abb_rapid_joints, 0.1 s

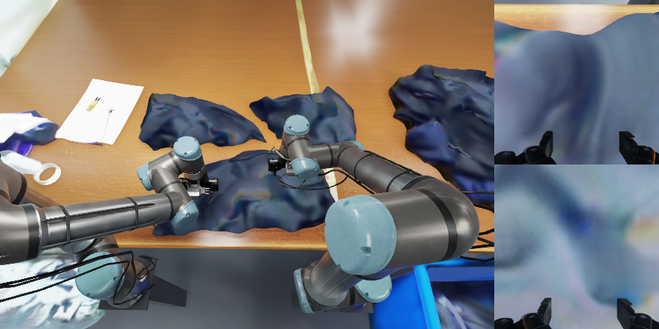R joints 99 -84 125 -131 -90 9, 414 -182 79, 0 0 -100, -1 100 0, 74. L joints 35 -92 134 -132 -90 -55, 324 147 78, 0 0 -100, -1 100 0, 75. Camera -100 -21 1004, 51 -1 -86, 1 -100 1
T_ROB_R: MoveAbsJ [99.0,-84.0,124.8,-130.5,-90.3,8.5], vmax, fine, tool0;
T_ROB_R: g_MoveTo 74.4;
T_ROB_L: MoveAbsJ [35.3,-92.4,133.8,-131.6,-90.3,-55.2], vmax, fine, tool0;
T_ROB_L: g_MoveTo 75.1;

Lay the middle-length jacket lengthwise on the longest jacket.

T_ROB_R: MoveAbsJ [99.0,-86.2,123.2,-126.9,-90.3,8.5], vmax, fine, tool0;
T_ROB_R: g_MoveTo 74.9;
T_ROB_L: MoveAbsJ [35.2,-94.9,132.0,-127.4,-90.3,-55.3], vmax, fine, tool0;
T_ROB_L: g_MoveTo 74.7;
